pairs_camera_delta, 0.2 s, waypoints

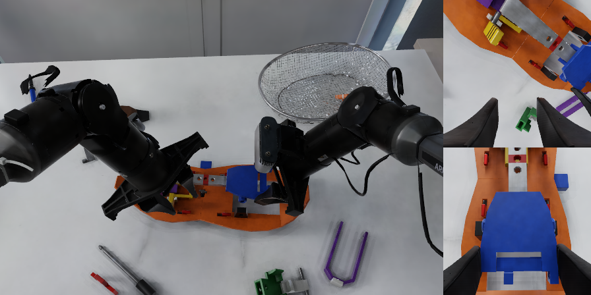R 71 58 629, -56 43 71, 4 -84 55, 66. L -64 75 551, 38 53 75, 79 -61 3, 36. Camera 643, 0 -56 -83

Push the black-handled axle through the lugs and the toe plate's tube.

R: position x=+0 y=+2 z=-1 rotation rx=-0.2 ry=-0.5 rz=+0.2 grip=-41 | L: position x=-9 y=+40 z=-5 rotation rx=+5.1 ry=+6.5 rz=+25.2 grip=+1
